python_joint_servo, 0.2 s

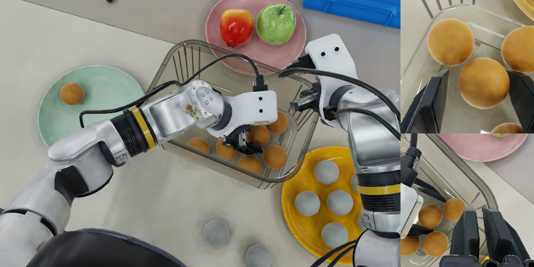R joints -72 -43 36 17 36 72 35, 397 -102 118, 43 40 -81, 67 -74 -1, 7. L joints -61 16 -47 32 -23 40 -39, 351 -55 20, 22 -64 -74, -95 -33 0, 51. Camera 68 -43 695, 35 12 -93, 33 -94 0
right.servo_j([-1.258, -0.756, 0.625, 0.302, 0.634, 1.262, 0.607])
right.gripper.move(0.007)
left.servo_j([-1.073, 0.282, -0.819, 0.551, -0.406, 0.697, -0.680])
left.gripper.move(0.051)

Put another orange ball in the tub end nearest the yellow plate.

right.gripper.move(0.000)
left.servo_j([-1.076, 0.323, -0.805, 0.468, -0.424, 0.757, -0.684])
left.gripper.move(0.052)
